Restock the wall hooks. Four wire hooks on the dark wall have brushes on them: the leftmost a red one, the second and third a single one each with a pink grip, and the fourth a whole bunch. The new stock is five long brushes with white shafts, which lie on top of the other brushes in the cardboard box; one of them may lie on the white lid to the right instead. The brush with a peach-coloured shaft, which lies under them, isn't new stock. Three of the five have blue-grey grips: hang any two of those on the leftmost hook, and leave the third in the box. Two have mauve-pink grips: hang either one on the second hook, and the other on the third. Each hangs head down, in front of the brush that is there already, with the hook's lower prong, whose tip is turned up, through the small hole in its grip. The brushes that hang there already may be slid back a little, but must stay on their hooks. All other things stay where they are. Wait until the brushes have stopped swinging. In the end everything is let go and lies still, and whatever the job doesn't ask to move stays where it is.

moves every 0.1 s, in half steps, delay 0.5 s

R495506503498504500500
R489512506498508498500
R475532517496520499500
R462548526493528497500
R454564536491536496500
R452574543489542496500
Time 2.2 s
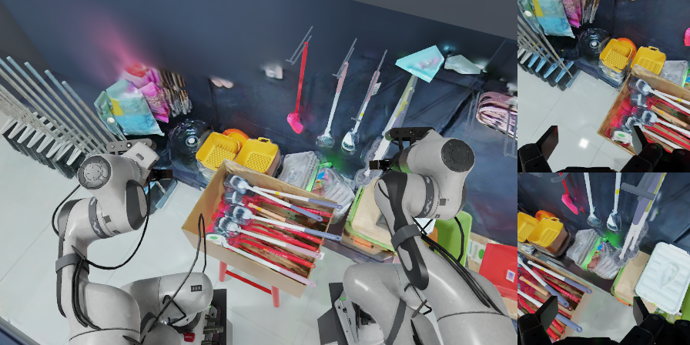C560 R600712383498588548600501501088e588665232 L417712375499588547600497507088e443664226

R463568540489538498500
R468570541490540500500
R468572541490540502500
R469566539492538502500
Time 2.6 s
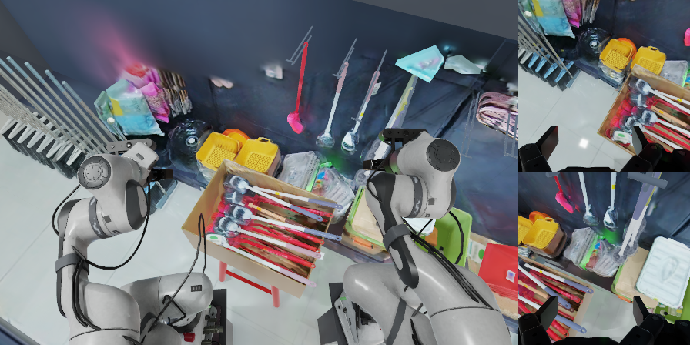C560 R595717384504589545600500491088e586663235 L417712375499588547600497507088e443664226

R465570538492538502500
R461572539492540502500
R461566539493538504500
R457570537493540506500
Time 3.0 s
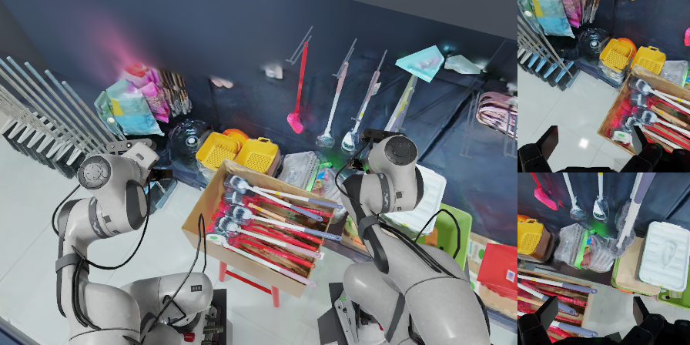C560 R589727388513591540597498474088e581656242 L417712375499588547600497507088e443664226

R454574536493542506500
R456570534493538507500
R453576530493538507491
R450578527496540509491
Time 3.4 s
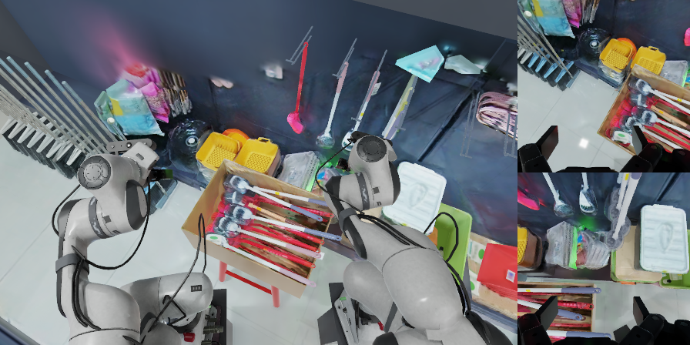C560 R584739391521592532589495455088e575649253 L417712375499588547600497507088e443664226

R453572522496538509493
R450576516498540509495
R447576513498542509494
R453568512498538509494
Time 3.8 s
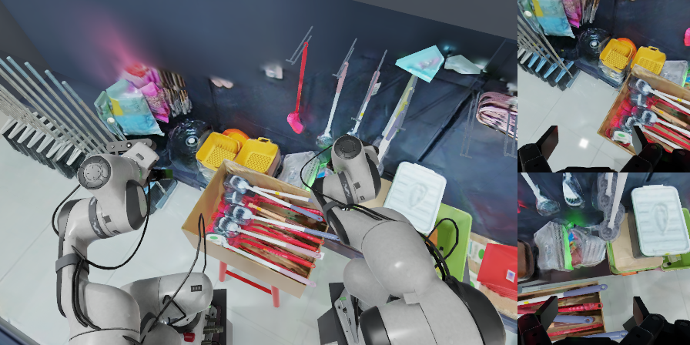C560 R579749393525593526580495441087e571645264 L417712375499588547600497507088e443664226

R452570504500538508493
R451572500500540508494
R457564499501536506500
R453564489502538508495
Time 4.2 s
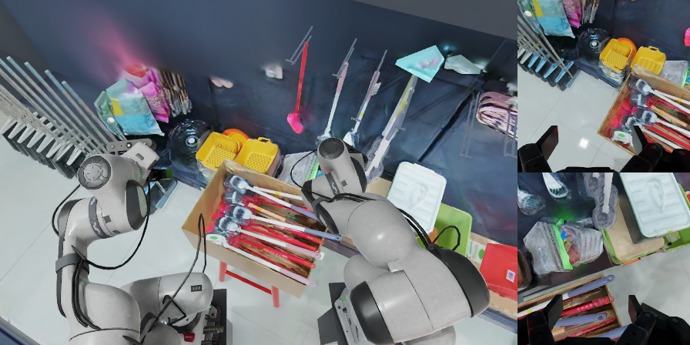C560 R572760393527594519568496426077e568642275 L417712375499588547600497507088e443664226

R450566484502540508495
R456556485502534508495
R452556477502536508494
R449556472504542507494
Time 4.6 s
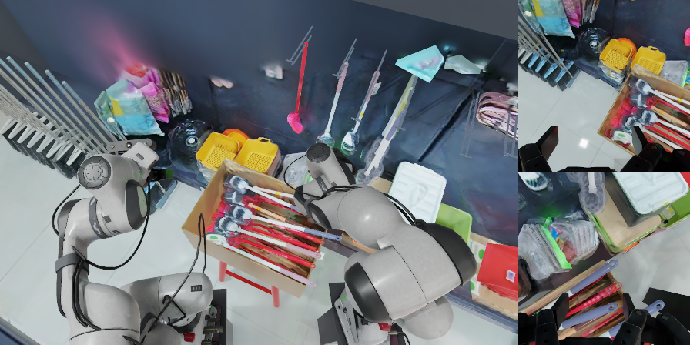C560 R566771391527595514552497414067e567640285 L417712375499588547600497507088e443664226

R456548474504536507494
R454548466504538507495
R455548458504542507495
R464540464502534508500
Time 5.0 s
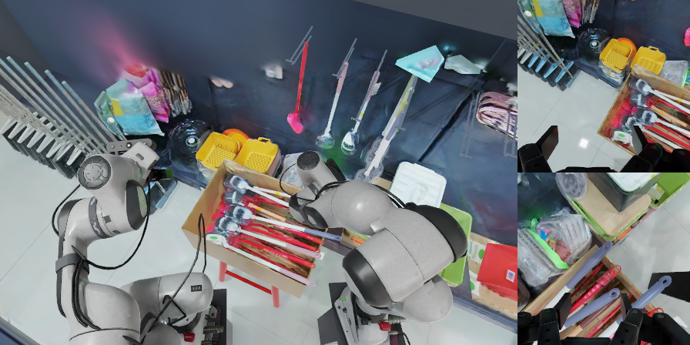C560 R560780386527596509535499406062e566640293 L417712375499588547600497507088e443664226

R465540458502536508500
R468538455501538506500
R471534459501536506500
R474530462501534504500
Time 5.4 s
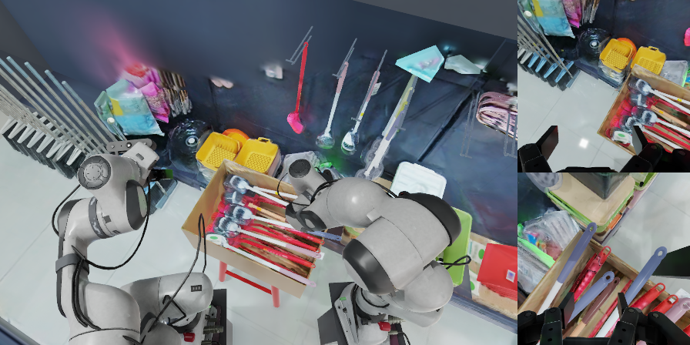C560 R553788380527596505513502401051e567640299 L417712375499588547600497507088e443664226

R479526470499532504500
R482524471499532504500
R485520477499530506500
R491512487501520504500
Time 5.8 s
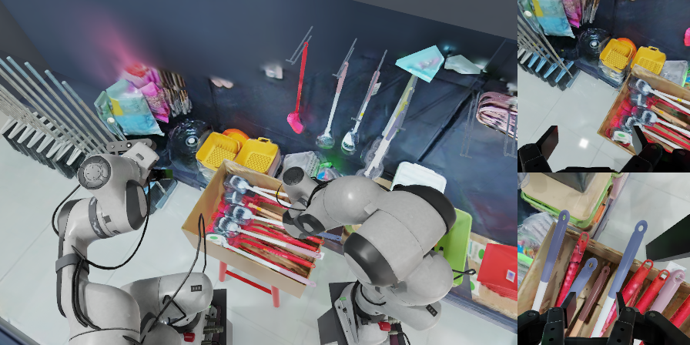C560 R549793374527596502498502400051e567640302 L417712375499588547600497507088e443664226

R494512491500518502500
R498512490500520502500
R498514490500522500500
R500514492500522498500
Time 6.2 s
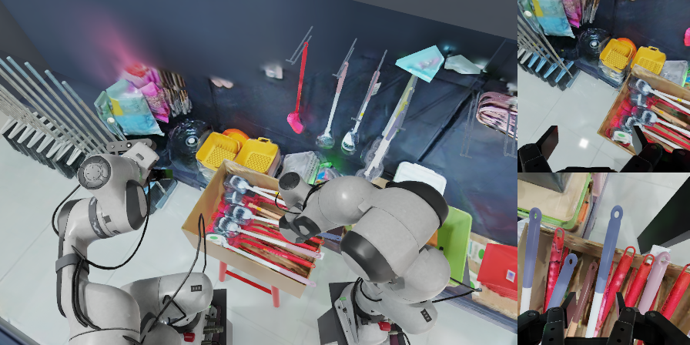C560 R546797367526597497481502402051e565641304 L417712375499588547600497507088e443664226

R503514493500520498500
R504512497500520498500
R502508502500514498500
R501504504500510498500
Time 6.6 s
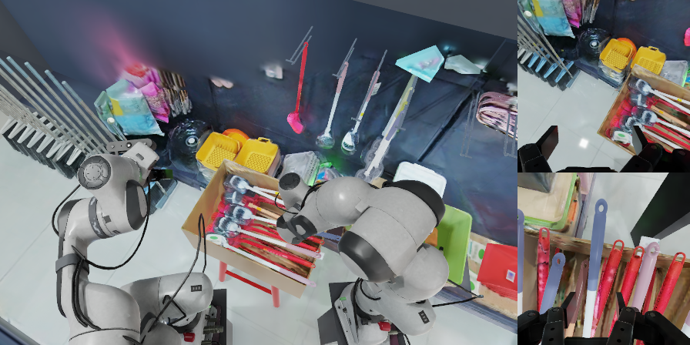C560 R545798365524597494473500404051e564641305 L417712375499588547600497507088e443664226

R499502506500506498500
R499500506
R497500507
R497500507
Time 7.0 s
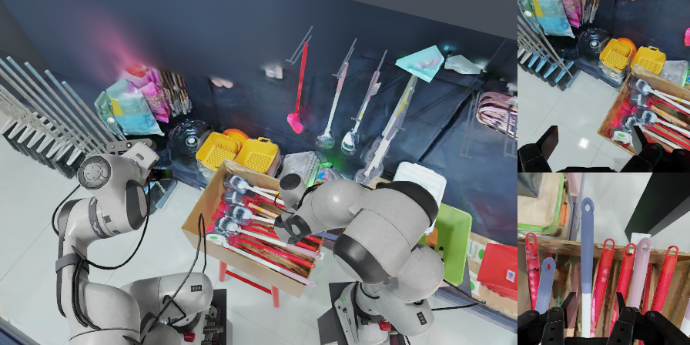C560 R545800363523597491465500406051e561642304 L417712375499588547600497507088e443664226

R499500504
hold
hold
hold
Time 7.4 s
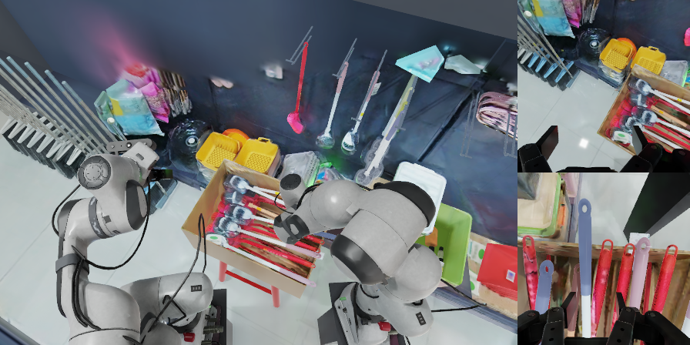C560 R545800363523597491463500407051e560643304 L417712375499588547600497507088e443664226

hold
hold
hold
R510502500498500500494
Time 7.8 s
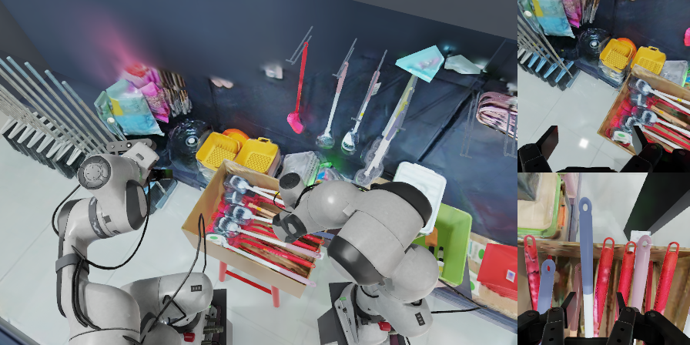C560 R545800364524597491462500407051e559643304 L417712375499588547600497507088e443664226

R518506500498500500494
R544514503498498500487
R564522505498498498492
R574534501498498498488
R570542502500496498495
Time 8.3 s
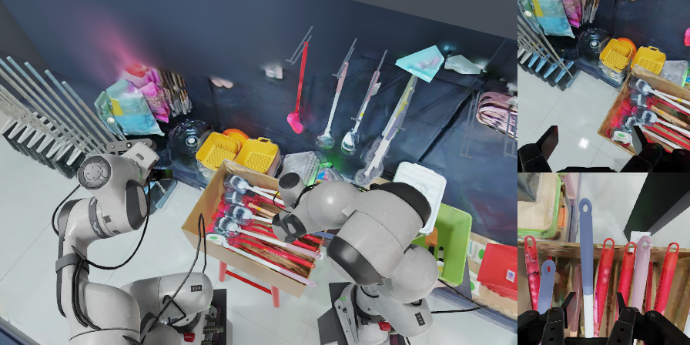C560 R545800364524597490462500408050e559643304 L417712375499588547600497507088e443664226

R553538501
R539538502
R527536501504496499500
R519536502504496501500
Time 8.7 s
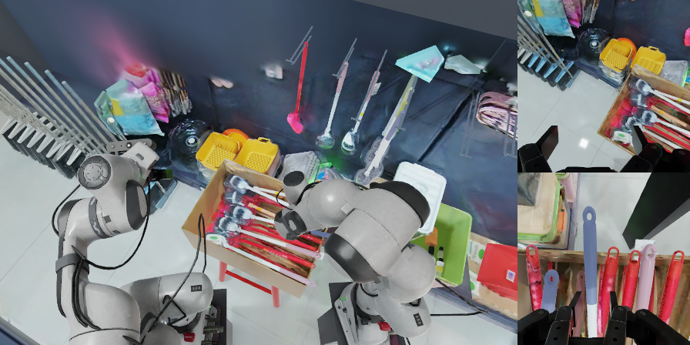C560 R551802365524596488461498408036e558644305 L417712375499588547600497507088e443664226

R517530503504496501500
R515524505506496501500
R514520507506496501500
R510520508506496501500
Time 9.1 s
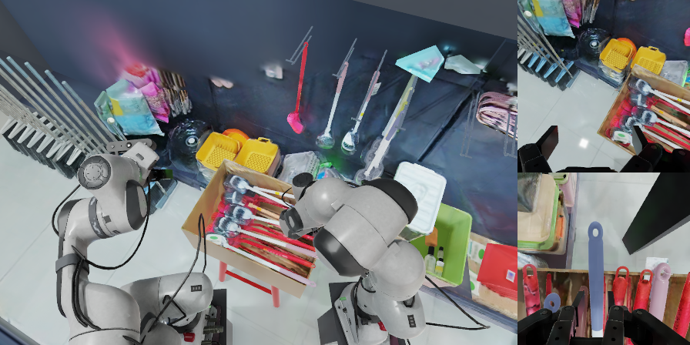C560 R558807364525596486461496408031e553646309 L417712375499588547600497507088e443664226

R510518508504496501500
R510516508504496501500
R508514511506496501500
R505508513506496501500
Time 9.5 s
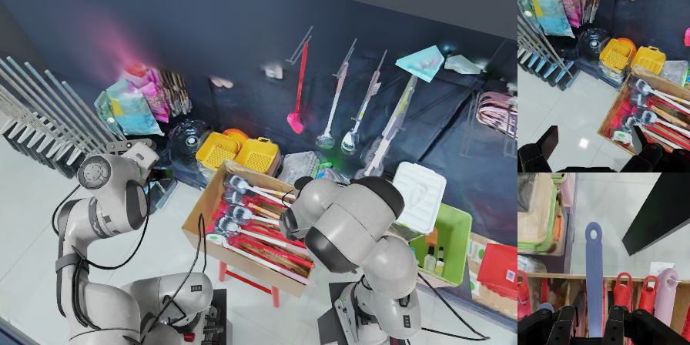C560 R560811363525596485461496408031e549649311 L417712375499588547600497507088e443664226

R503504514506496501500
R503502514506496501500
R501500514506496501500
R503500514506496501500
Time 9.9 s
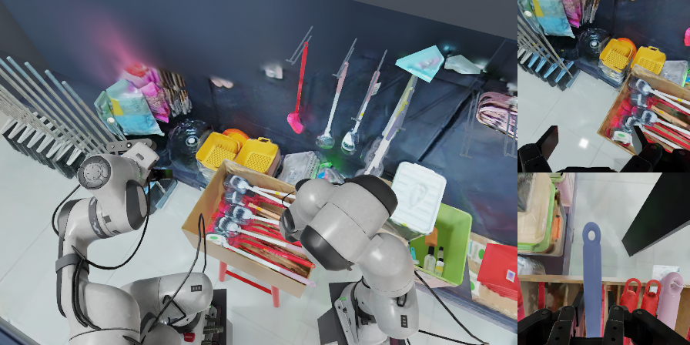C560 R561814362525596485461496408031e547651313 L417712375499588547600497507088e443664226

R502500512
R503500505
hold
hold
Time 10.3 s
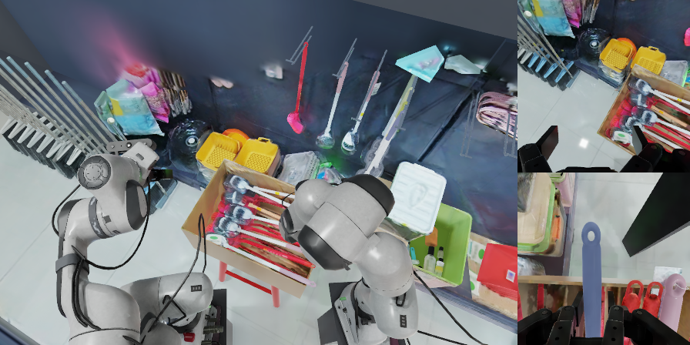C560 R561815362525596486461496408031e546651313 L417712375499588547600497507088e443664226

hold
R501500496
R501500496
hold
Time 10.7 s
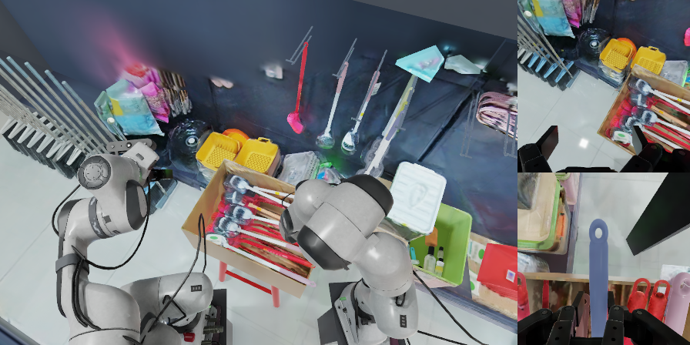C560 R561815364525596488462498407031e546652313 L417712375499588547600497507088e443664226

hold
hold
hold
hold
R498498500500500500469
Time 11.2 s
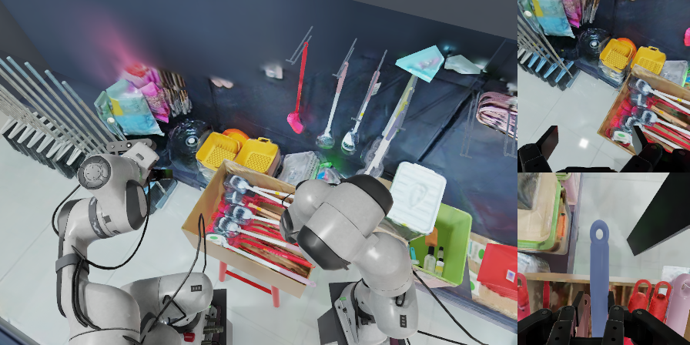C560 R561815364525596488462499407031e546652313 L417712375499588547600497507088e443664226

R500498500500500500469
R500498500500500500472
R500498500500500500481
R500498500500500500481
R500498500500500500481
hold
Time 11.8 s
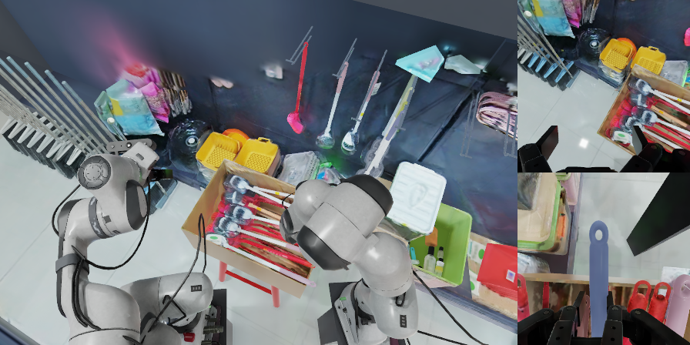C560 R561815364526596488462499407024e546652313 L417712375499588547600497507088e443664226

hold
R496488503498500498490
R495478505497498495490
R491452514494496489490
R484430520490496482490
R474408532487496476490
R469394539484494473490
R467384556483490469490
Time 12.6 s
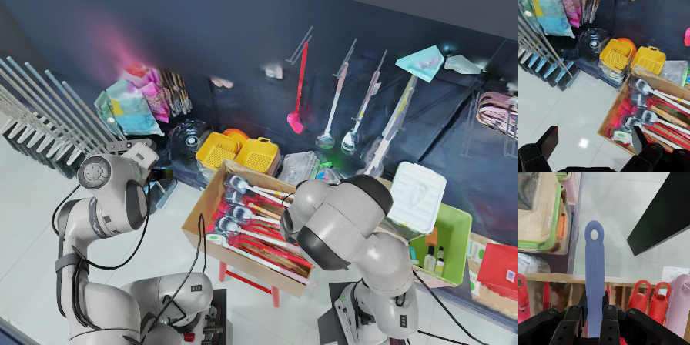C560 R561814364526596489463499407019e546651312 L417712375499588547600497507088e443664226

R467378570483486465490
R468376584484484460490
R471376596485482458490
R469380606487478456490
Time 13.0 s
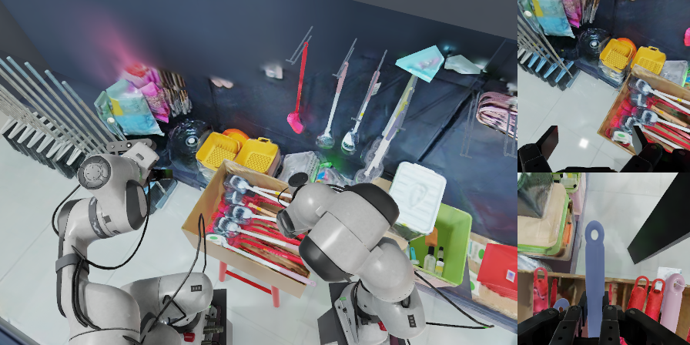C560 R559804368535592484466497406019e546650306 L417712375499588547600497507088e443664226

R468384615486476454490
R462392616486474454490
R457398617484474452490
R450404614484474452490
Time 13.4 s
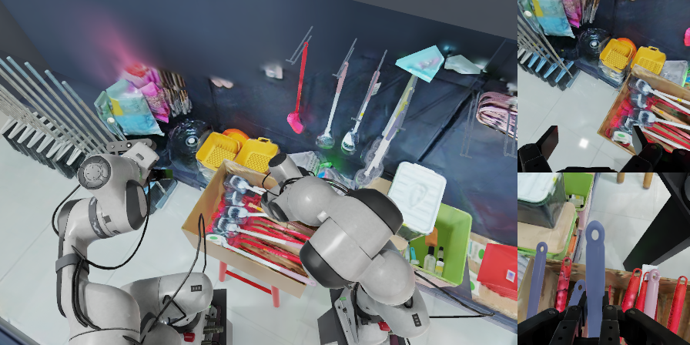C560 R553790375545587479471491405019e546650304 L417712375499588547600497507088e443664226

R443408612484474452490
R434412607484472450490
R428414605484472450490
R418416598486472450490
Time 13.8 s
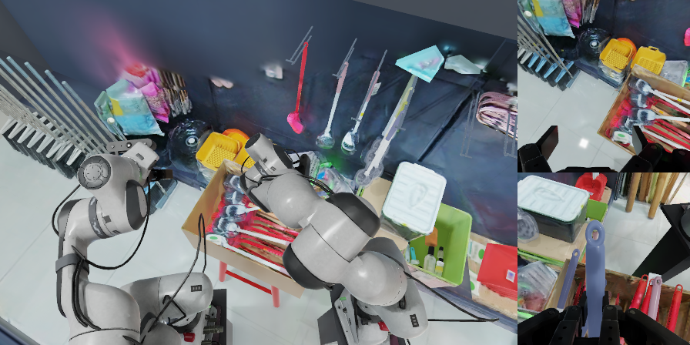C560 R545772390562576480482488402019e535658305 L417712375499588547600497507088e443664226

R411418594486474450490
R405422585488474451490
R402424579490476453490
R417440564494480460490
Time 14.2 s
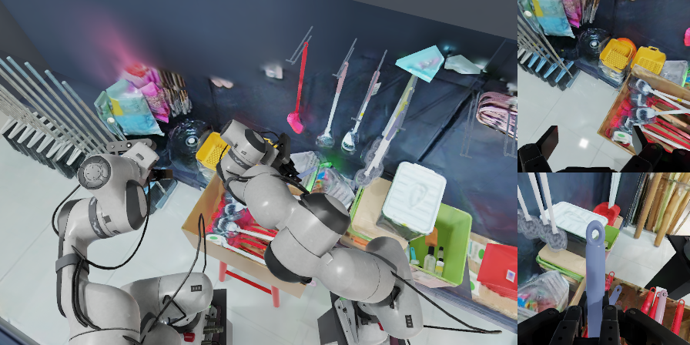C560 R537760402574565483492484402020e526669311 L417712375499588547600497507088e443664226

R435452552497486466490
R461470537499492476490
R479480525500496482490
R491484518502498487490
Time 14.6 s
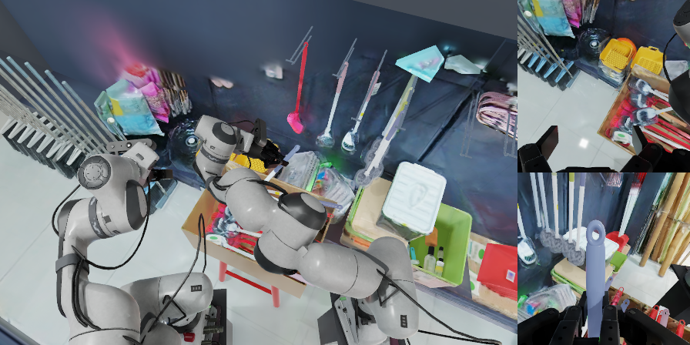C560 R524748413586550491502478402020e519684319 L417712375499588547600497507088e443664226

R496484511502500489490
R497482507502500491490
R499482504500500492490
R497488505501498494490
